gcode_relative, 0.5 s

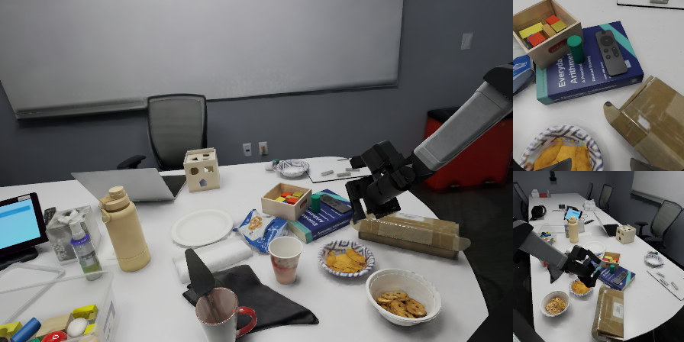R 461 -19 125, 67 -21 -71, -33 -94 -3, 67. Camera 17 596 620, 77 -48 -41, -56 -82 -10

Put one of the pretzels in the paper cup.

G91 G1 X-62.5 Y38.6 Z-10.0 A2.1 B6.3 C-2.7 S67.6
